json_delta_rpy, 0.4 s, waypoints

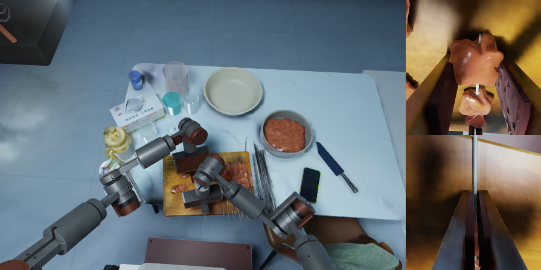R 366 -11 40, 0 0 -100, -31 95 0, 2. L 477 26 41, -37 -12 -92, 32 -95 0, 24. Camera 42 -32 1258, 47 3 -88, 6 -100 0

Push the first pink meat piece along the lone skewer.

{"right": {"position": {"x": 3.9, "y": 2.2, "z": 0.0}, "rotation": {"roll": 0.0, "pitch": 0.0, "yaw": -0.7}, "grip": 0.00}, "left": {"position": {"x": 0.1, "y": 0.1, "z": 0.8}, "rotation": {"roll": 0.0, "pitch": 0.0, "yaw": -0.5}, "grip": 0.23}}
